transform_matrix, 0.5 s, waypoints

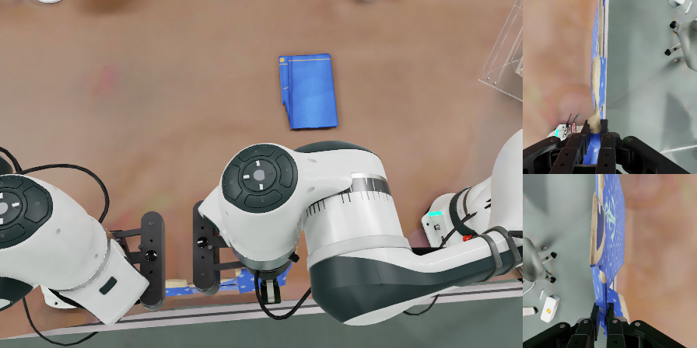R -119 6 485, -18 -1 -98, 98 1 -18, 12. L -122 229 501, -17 -1 -99, -99 -2 17, 12. Camera -153 14 1202, 27 -2 -96, -8 -100 -1
right matrix: -0.015 0.984 -0.179 -0.119 1.000 0.014 -0.007 0.006 -0.005 -0.179 -0.984 0.485; gripper: 0.012
left matrix: 0.017 -0.985 -0.169 -0.122 -1.000 -0.016 -0.008 0.229 0.005 0.169 -0.986 0.501; gripper: 0.012

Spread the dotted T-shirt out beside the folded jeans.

right gripper: 0.000
left matrix: 0.016 -0.985 -0.170 -0.123 -1.000 -0.016 -0.004 0.231 0.001 0.170 -0.985 0.501; gripper: 0.000
